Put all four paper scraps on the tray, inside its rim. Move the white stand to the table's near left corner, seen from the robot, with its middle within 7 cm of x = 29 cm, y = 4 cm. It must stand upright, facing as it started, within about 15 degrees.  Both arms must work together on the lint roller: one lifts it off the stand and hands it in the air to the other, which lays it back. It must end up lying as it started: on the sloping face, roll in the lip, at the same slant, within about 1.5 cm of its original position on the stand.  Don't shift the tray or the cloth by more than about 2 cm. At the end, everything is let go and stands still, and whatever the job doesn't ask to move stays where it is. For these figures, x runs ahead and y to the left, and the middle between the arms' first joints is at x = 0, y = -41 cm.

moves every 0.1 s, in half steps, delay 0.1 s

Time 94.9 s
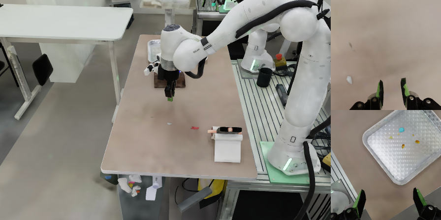C540 R567657673473590467415493552087e704614697 L509702509500600500525500597035e611586472

L493524384
L494520408
L497518428
L498508472
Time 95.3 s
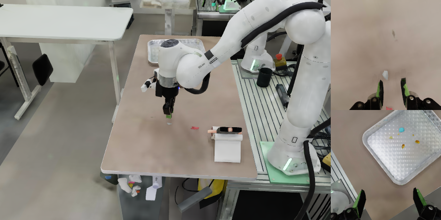C540 R567657673473590467415493552087e704614697 L508707486500600499525501597035e611586467

L500502494
L498498506
L500498504
hold
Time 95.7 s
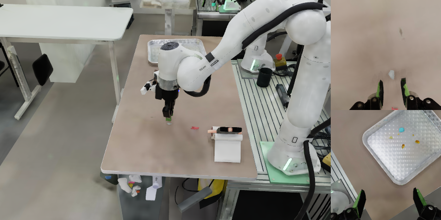C540 R567657673473590467415493552087e704614697 L508707484500600499525501597035e611586467

hold
L500518500
L500536500
L498542500
L496532502
